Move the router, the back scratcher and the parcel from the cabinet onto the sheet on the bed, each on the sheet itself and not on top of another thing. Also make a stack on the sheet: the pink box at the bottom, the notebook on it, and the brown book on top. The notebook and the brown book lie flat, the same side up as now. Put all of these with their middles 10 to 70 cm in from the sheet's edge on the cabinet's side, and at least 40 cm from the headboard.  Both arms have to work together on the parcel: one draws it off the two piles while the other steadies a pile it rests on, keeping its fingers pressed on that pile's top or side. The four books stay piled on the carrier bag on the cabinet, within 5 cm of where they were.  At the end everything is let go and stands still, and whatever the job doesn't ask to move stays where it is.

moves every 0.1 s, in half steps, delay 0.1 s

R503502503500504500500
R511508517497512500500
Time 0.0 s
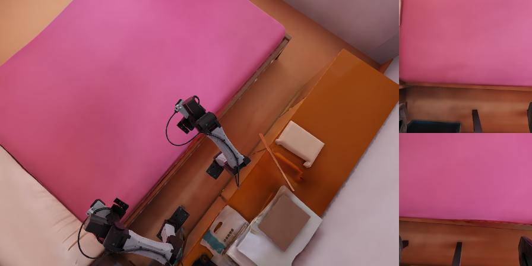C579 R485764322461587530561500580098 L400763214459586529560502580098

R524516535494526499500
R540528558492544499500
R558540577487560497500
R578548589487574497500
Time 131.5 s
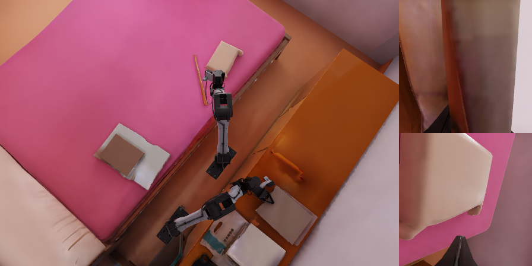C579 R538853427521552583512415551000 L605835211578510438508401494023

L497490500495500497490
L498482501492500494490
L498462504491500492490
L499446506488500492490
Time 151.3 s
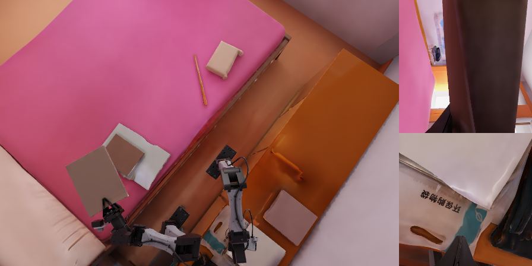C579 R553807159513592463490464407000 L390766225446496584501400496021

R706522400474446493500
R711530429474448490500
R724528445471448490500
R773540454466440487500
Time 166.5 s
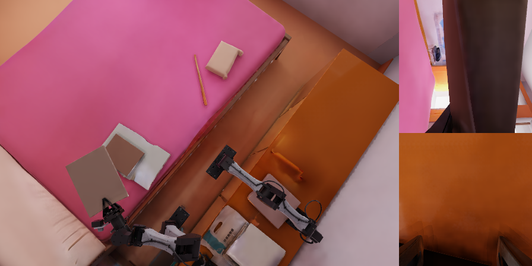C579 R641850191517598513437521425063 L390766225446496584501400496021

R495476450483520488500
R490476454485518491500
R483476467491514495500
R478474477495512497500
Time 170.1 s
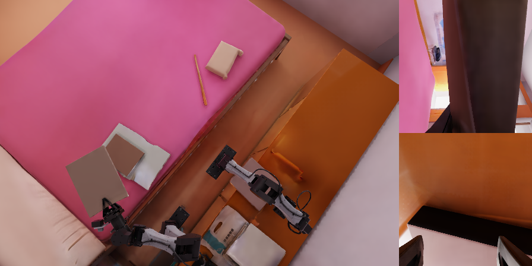C579 R616833213503595531435525428063 L390766225446496584501400496021

R530452455477500478500
R527460460479500481500
R518476472487500487500
R509496485495500494500
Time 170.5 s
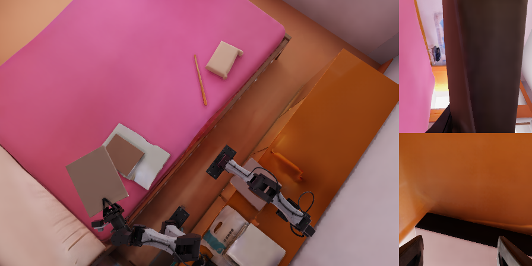C579 R620826207512597521437524426063 L390766225446496584501400496021

R502508496
R500510500
R498510504
R498508504
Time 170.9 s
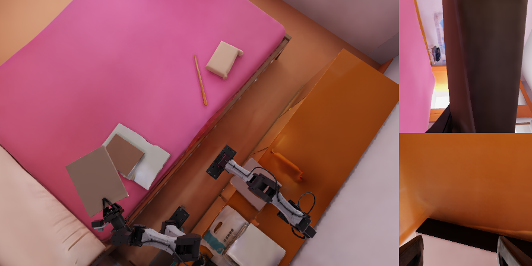C579 R620826206513597520438524425063 L390766225446496584501400496021

R497508505
R497508505
R497508505
R498508504
R498508504
R498508504
R491508505503506503491
R485508507503510503491
R468508508504524505495
R461496503501538502500
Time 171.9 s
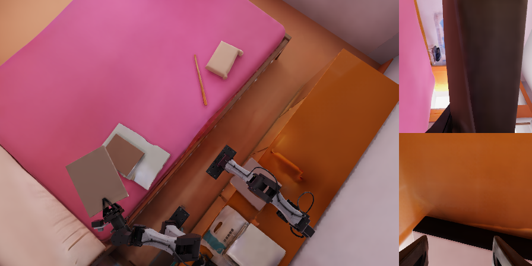C579 R617830208510597523435524428055 L390766225446496584501400496021

R455482498499548498500
R458468493496552495500
R460466492495554494500
R459474495496556495500
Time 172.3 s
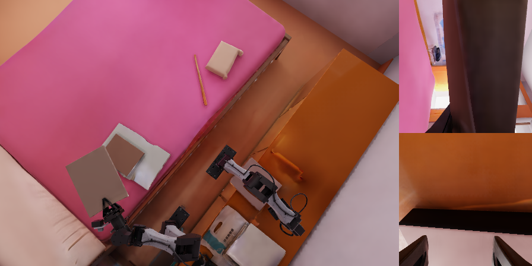C579 R608831210511597524421523443055 L390766225446496584501400496021

R456480497497556497500
R456482497496556498500
R458482496496556498500
R456480494496556498500
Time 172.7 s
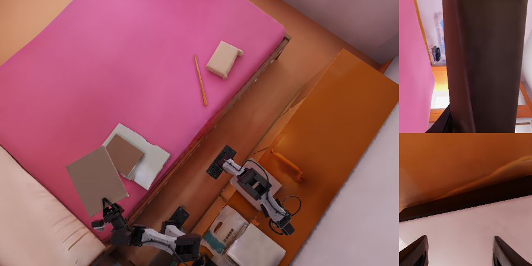C579 R597831212515597522407521470055 L390766225446496584501400496021

R456482494496556498500
R454484494497556500500
R455484496497556500500
R452484495497556500500
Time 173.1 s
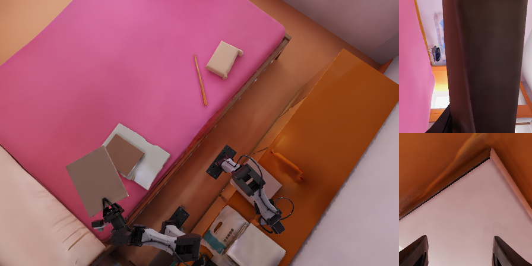C579 R589831213517597519402519493055 L390766225446496584501400496021

R451486497497556500500
R451486497496556501500
R451488497497556503500
R451490497497556503500
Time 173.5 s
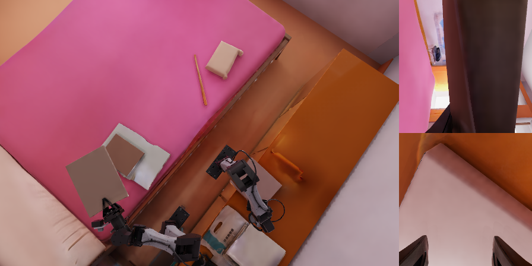C579 R580831214520597516403516520055 L390766225446496584501400496021

R447490495498556504500
R445492496498556504500
R445492496498554504500
R449492498497550505500
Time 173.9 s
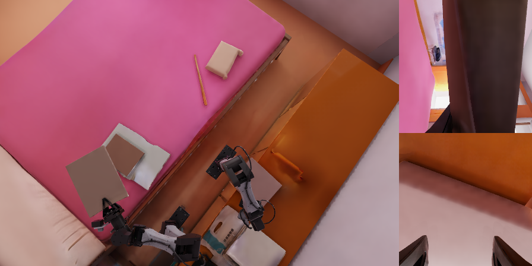C579 R571831215522597513412513546055 L390766225446496584501400496021

R462492495495538504500
R472498494495530504500
R478506492495524504500
R478510492495522504500
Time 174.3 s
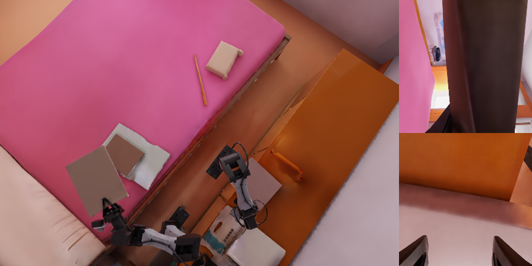C579 R565831216523597511422511562055 L390766225446496584501400496021

R480508491494520505500
R485502489493514504500
R490502488491510502500
R491504489491508502500
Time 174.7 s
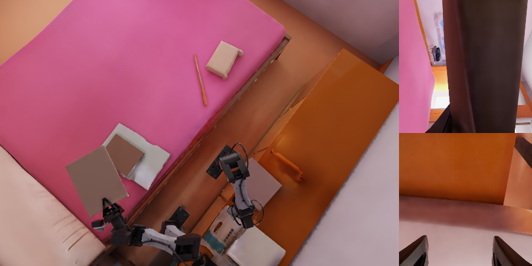C579 R563834217523597510428510568055 L390766225446496584501400496021

R492508491493506504500
R494508489493506504500
R495502488493504504500
R494500489493504504500
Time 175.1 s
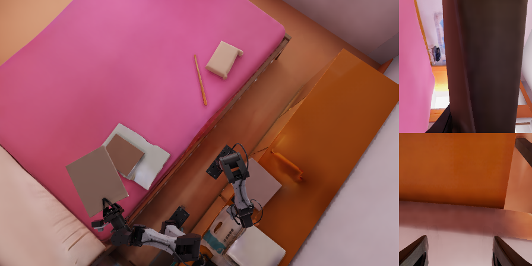C579 R562835217523597509429510569055 L390766225446496584501400496021

R494500492493504504500
R494500492494504505500
R494498492495504504500
R495496491495502504500
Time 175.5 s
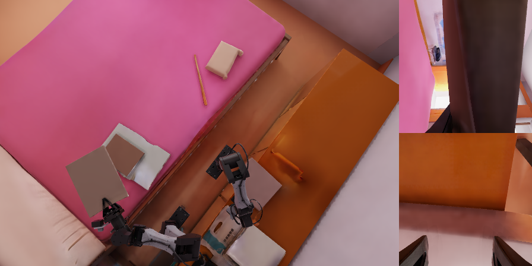C579 R562836217523597509429510570055 L390766225446496584501400496021

R496496493494502502500
R496496493
R498494494
hold
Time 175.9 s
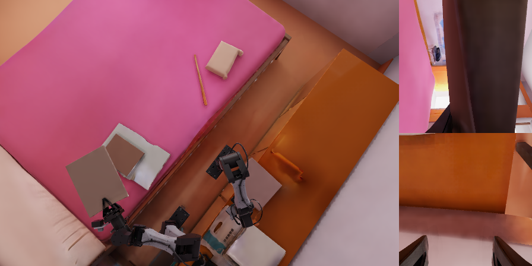C579 R562835216522597506430511570055 L390766225446496584501400496021

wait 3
R501508502
R501514502
R501534502
R500548500
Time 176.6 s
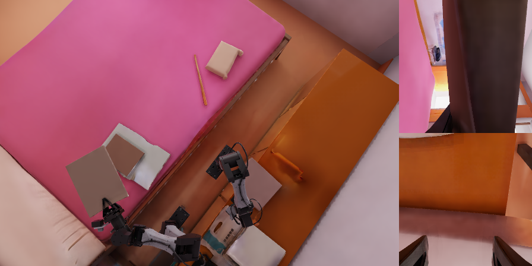C579 R561836216522597505430512570055 L390766225446496584501400496021

R503558500
R506562501
R513546503
R519532508
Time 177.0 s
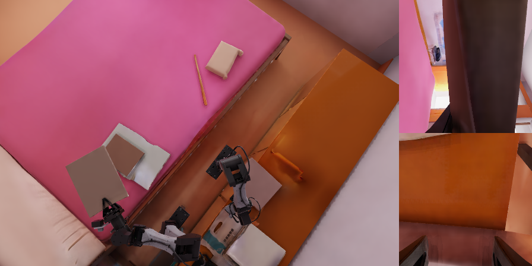C579 R561843217521597506430511571055 L390766225446496584501400496021

R526518512
R533512522503496500500
R537508529
R541506534506496501500
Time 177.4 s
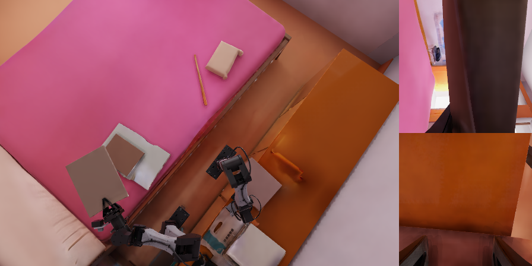C579 R563846218519598504429511570055 L390766225446496584501400496021

R552506548509496498500
R557506557513498497500
R560506567516498497500
R563506573517498496500
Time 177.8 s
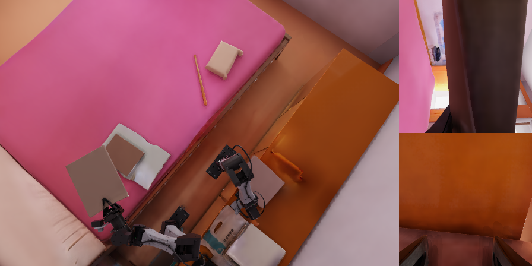C579 R569846221517598504428510568055 L390766225446496584501400496021

R566506580519496498500
R566506583519498498500
R566506583522498495500
R563506583526498491500
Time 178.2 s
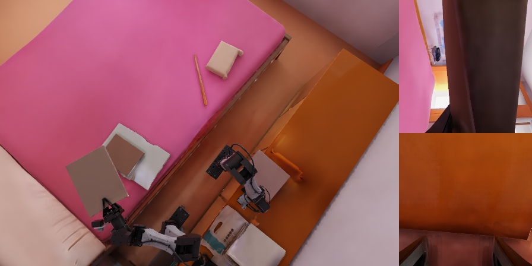C579 R579846230517598507426508566055 L390766225446496584501400496021

R558506579531498485500
R558506577537496479500
R555506574541494474500
R554504575541492471500
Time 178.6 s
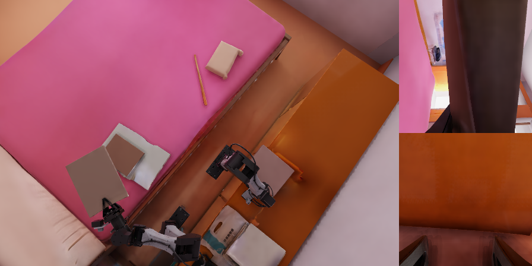C579 R587847238523596517426506567055 L390766225446496584501400496021

R550502570540492470500
R548500567538492471500
R539498556532492476500
R531496550528492480500
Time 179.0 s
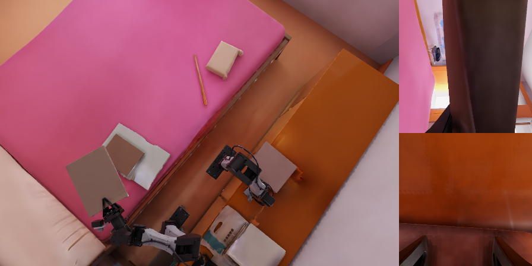C579 R591847243532591527426506567055 L390766225446496584501400496021

R514490530523492487500
R500488516520494489500
R490466503516494492500
R485446497515494493500
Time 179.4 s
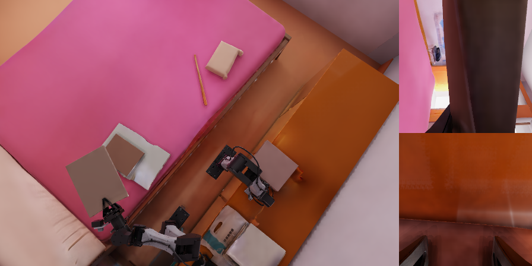C579 R592846245537587533426506567055 L390766225446496584501400496021

R490416498510492497500
R494392505507492496500
R496402517509492498500
R489426525513494503500
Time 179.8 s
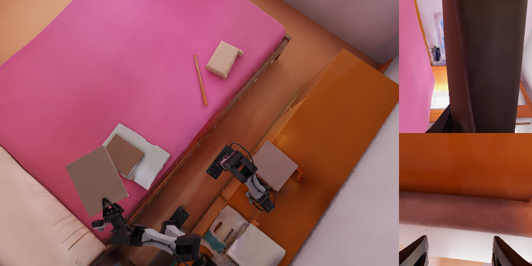C579 R592834241540586532425510566055 L390766225446496584501400496021

R487462529515496506500
R489482525514496504500
R494488518510496502500
R500488513507496499500
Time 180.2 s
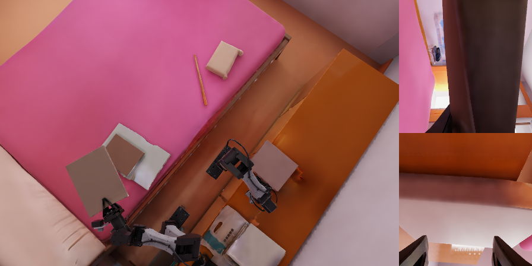C579 R590828243537586535425506566055 L390766225446496584501400496021

R503488510506496498500
R505488506505496496500
R505490506
R504494505
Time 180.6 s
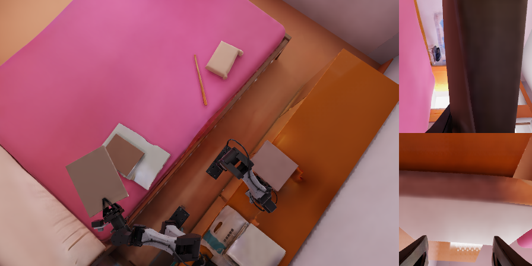C579 R590827244537585537424505565055 L390766225446496584501400496021

R503498503
hold
hold
hold
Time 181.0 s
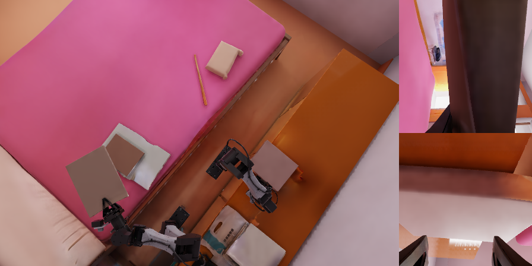C579 R591827244538584538424505564055 L390766225446496584501400496021

hold
R499502498
R495504494500504503500
R489508486501506504500
R484510477501510507500
R473516468500514510500
R467520463500518513500
